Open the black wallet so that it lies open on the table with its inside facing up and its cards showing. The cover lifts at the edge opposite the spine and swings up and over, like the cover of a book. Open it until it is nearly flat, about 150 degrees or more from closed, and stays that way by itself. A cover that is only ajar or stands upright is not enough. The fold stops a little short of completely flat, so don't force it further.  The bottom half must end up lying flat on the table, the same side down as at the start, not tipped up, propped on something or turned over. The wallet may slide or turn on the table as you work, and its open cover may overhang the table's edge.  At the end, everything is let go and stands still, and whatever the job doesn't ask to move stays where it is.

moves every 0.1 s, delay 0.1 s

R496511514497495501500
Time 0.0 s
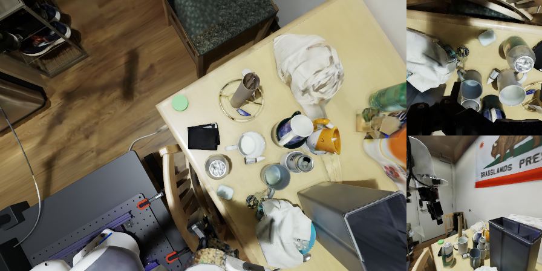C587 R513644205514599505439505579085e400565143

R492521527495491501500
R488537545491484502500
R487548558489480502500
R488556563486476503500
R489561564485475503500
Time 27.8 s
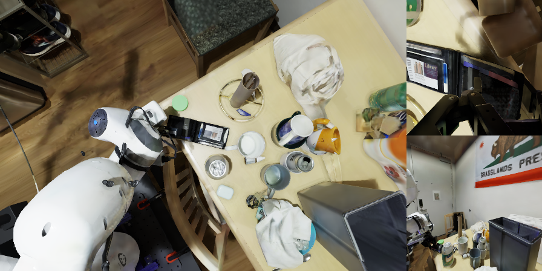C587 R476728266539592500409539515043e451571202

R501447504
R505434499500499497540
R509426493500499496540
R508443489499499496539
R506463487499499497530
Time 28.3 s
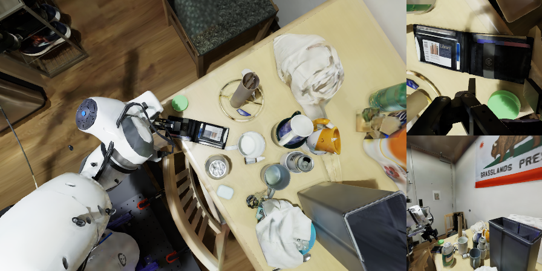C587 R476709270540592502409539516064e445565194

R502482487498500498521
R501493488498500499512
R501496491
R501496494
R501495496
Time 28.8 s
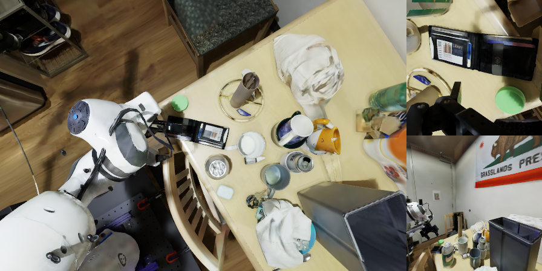C587 R477706268540591501410540515085e442562188

R501495498
R501496498
R500498499
hold
hold
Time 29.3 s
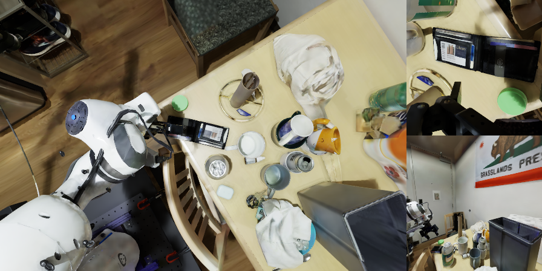C587 R477705267541591501410541515085e441561187

hold
hold
hold
hold
hold
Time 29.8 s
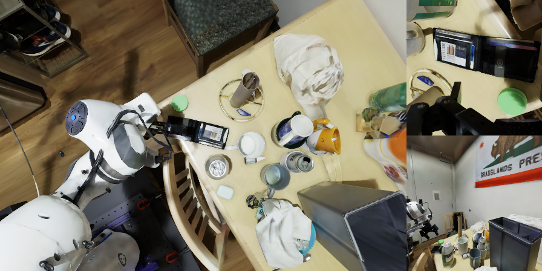C587 R477705267541591501410541515085e441561186

hold
hold
hold
hold
hold
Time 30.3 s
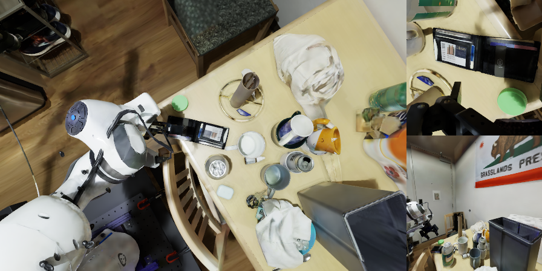C587 R477705267541591501410541515085e441561186

hold
hold
hold
hold
hold
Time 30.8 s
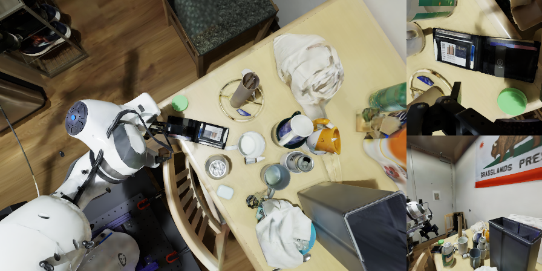C587 R477705267541591501410541515085e441561186

done
